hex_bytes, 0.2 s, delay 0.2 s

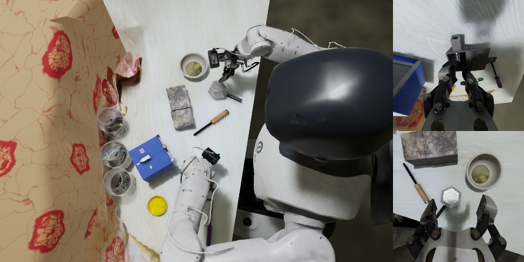R 94 1063 578, -57 82 -8, -15 -1 99, 100. L 5 1151 111, 1 100 -1, 77 -1 -64, 11. Camera 1206, 0 96 27, 100 0 0

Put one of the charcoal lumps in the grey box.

8008008008008008002A46B08337BC7FB8057CFA74
